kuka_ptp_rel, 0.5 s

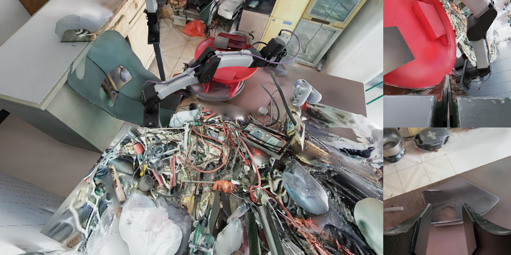R joints 13 163 150 -10 -29 -12, 682 -67 89, 67 66 -34, 71 -71 1, 44. L joints -14 88 49 25 60 -39, 318 69 220, 26 -96 -13, -58 -26 77, 0. Camera 171 -829 810, 3 45 -89, 100 -7 0

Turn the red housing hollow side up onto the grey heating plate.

R: PTP_REL {A1 0.13, A2 0.58, A3 1.09, A4 -0.60, A5 0.34, A6 0.08}
L: PTP_REL {A1 -18.08, A2 11.19, A3 28.18, A4 -35.92, A5 -12.96, A6 41.03}
